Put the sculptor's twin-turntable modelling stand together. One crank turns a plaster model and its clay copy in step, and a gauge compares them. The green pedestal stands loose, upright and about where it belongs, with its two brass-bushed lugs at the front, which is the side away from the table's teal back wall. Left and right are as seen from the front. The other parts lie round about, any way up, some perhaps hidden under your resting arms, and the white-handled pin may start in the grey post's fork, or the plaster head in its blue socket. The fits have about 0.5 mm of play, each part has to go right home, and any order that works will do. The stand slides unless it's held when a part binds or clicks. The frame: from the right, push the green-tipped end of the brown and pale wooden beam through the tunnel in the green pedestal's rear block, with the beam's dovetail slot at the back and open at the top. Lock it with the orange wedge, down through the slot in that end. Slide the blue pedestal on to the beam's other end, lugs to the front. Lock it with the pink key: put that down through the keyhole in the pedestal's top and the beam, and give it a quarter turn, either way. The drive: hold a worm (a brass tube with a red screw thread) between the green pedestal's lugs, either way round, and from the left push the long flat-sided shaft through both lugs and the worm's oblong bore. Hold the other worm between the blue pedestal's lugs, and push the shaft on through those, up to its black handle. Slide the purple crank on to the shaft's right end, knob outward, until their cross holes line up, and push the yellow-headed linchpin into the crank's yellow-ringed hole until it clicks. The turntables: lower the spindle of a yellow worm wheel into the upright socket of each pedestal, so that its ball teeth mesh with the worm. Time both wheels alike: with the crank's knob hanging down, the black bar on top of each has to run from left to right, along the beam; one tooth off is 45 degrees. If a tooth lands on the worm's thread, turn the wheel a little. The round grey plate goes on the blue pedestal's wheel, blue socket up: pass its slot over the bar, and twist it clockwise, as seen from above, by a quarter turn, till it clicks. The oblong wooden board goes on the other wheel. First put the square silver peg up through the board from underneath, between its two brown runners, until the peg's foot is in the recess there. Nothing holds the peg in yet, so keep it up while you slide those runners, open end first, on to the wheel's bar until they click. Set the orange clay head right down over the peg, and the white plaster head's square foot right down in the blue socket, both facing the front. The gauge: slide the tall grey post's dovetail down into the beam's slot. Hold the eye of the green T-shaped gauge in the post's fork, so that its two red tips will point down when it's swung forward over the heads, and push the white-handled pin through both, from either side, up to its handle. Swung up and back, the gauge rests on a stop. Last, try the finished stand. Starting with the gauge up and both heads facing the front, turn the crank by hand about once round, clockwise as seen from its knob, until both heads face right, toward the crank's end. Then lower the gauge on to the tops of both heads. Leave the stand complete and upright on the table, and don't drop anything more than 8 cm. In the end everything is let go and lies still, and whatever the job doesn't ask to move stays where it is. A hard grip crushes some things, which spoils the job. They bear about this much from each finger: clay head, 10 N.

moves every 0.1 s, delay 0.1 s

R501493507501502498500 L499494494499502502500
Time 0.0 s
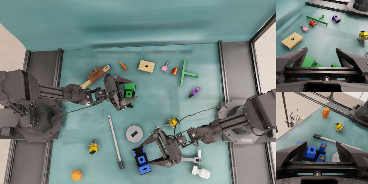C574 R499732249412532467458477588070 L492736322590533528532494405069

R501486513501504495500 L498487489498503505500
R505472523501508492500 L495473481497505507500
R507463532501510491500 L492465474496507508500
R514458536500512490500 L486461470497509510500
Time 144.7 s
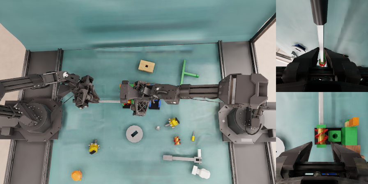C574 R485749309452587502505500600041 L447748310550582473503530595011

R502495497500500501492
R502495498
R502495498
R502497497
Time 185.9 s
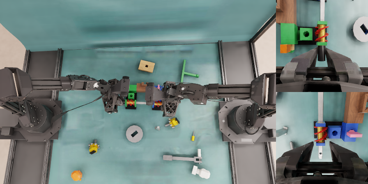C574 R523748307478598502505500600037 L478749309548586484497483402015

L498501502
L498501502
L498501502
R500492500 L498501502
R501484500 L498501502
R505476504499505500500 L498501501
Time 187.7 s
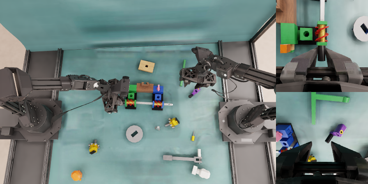C574 R556742325482597486597514478045 L478749309548586484497483401015

R529515501486544495500
R522515499489534496500
R518515498491527497500
R511510497494515498500
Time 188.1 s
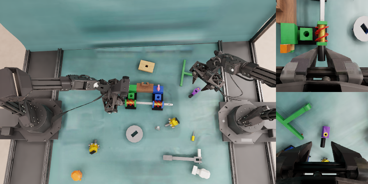C574 R565747326478596482573504431045 L478749309548586484497483401015

R506506496497506498500
R503504496
R502503496
R502503496
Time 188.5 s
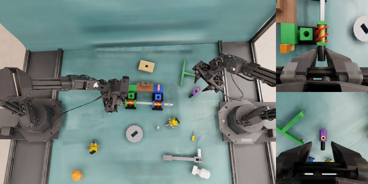C574 R567748327476595481565501424045 L478749309548586484497483401015

R502503496
R502502497
R501501498
R501501498
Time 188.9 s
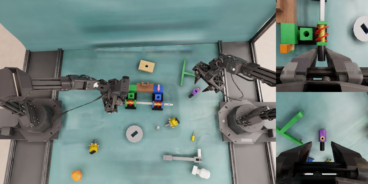C574 R567749326477595481565500424045 L478749309548586484497483401015

hold
hold
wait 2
R498508498
R497517496
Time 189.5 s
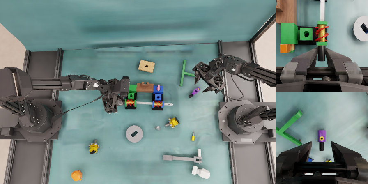C574 R568749325478595480566500425045 L478749309548586484497483401015

R496520496
R496520497
R497512498500500500486
R498505500501500500486
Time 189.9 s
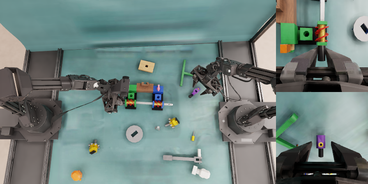C574 R566756324478595480565499424043 L478749309548586484497483401015

R499501500500500500491
hold
hold
hold
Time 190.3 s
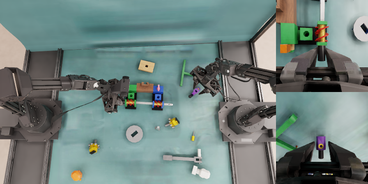C574 R566756324478595480565499424031 L478749309548586484497483401015

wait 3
R500500501500500500469
R500500501500500500469
R500500501500500500480
R500500501501500501480
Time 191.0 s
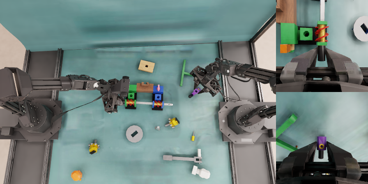C574 R566756324478595480565499424021 L478749309548586484497483401015

R500500501501500501480
R500489500
R500477500
R500471501
R499471503
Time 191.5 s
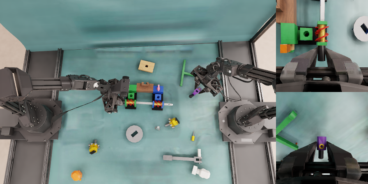C574 R566753323478595479566499424021 L478749309548586484497483401015

R498480503
R498489503
R498494504
R498496504
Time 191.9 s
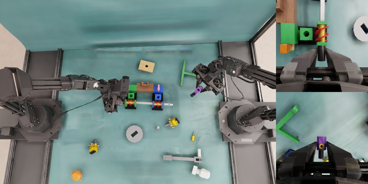C574 R567748323478595479566499425021 L478749309548586484497483401015

R497496504
R497496504
R498497503
R499498502
hold
